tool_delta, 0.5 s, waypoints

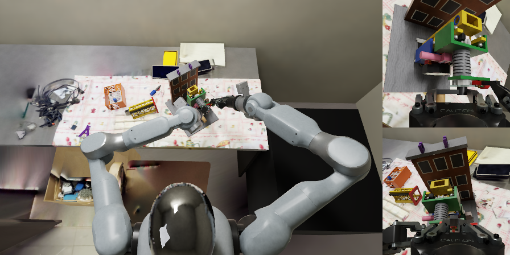R 104 1000 614, -52 69 49, 82 24 52, 16. L 61 1054 574, 28 81 51, 70 -54 47, 57. Camera 1221, 0 90 43, 100 0 0

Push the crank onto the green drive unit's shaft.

R499494501488500488484 L506499501500501499458
